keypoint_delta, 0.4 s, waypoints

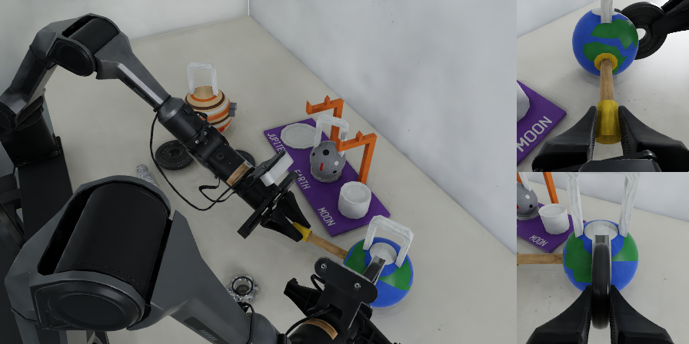R 138 578 314, 52 50 69, 80 -1 -60, 15. L 64 610 466, 73 45 -51, -57 0 -82, 21. Camera 669, -1 71 71, 100 1 0

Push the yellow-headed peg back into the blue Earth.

R497501503507498496483499515 L499500504512500517488500482
